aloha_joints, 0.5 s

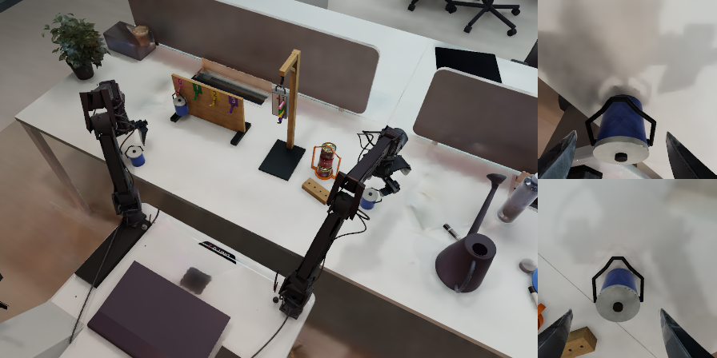R joints -7 136 135 -85 1 29, 471 -368 98, 3 -3 -100, -60 -80 0, 81. L joints 44 107 78 -72 5 -18, 220 494 61, -12 -20 -97, 89 -46 -1, 80. Camera -399 -448 1189, 53 30 -80, 49 -87 0
[0.774, 1.873, 1.358, -1.252, 0.084, -0.313, 0.91, -0.120, 2.374, 2.356, -1.487, 0.011, 0.514, 0.92]

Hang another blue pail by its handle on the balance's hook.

[0.770, 1.882, 1.323, -1.204, 0.086, -0.317, 0.91, -0.120, 2.374, 2.356, -1.487, 0.011, 0.514, 0.94]
